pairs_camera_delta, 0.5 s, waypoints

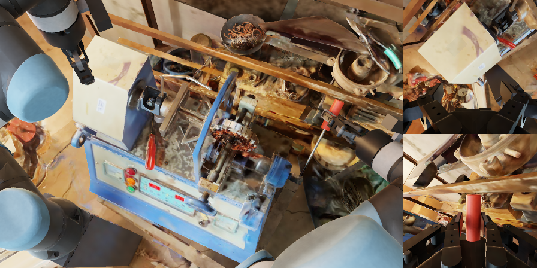R 307 -38 871, -43 -53 73, 80 14 58, 28. L -242 -145 758, -3 34 94, 43 86 -29, 85. Camera 971, -1 -33 -94

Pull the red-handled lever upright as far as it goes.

R: position x=-10 y=+8 z=-31 rotation rx=-0.4 ry=+2.8 rz=-9.0 grip=-1 | L: position x=+0 y=+0 z=+0
